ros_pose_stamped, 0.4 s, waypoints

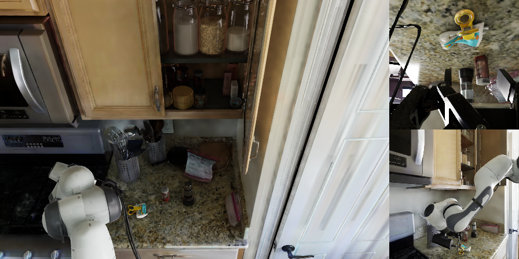R 617 143 123, 10 -73 -68, 99 14 0, 60. Camera -247 -249 1290, 77 3 -64, 4 -100 0
pose: {position: {x: 0.6171, y: 0.1429, z: 0.1231}, orientation: {x: 0.600, y: 0.693, z: -0.263, w: 0.303}}
gripper: {position: 0.0600}

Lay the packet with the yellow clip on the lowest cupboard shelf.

pose: {position: {x: 0.6239, y: 0.1047, z: 0.0320}, orientation: {x: 0.603, y: 0.666, z: -0.294, w: 0.327}}
gripper: {position: 0.0596}
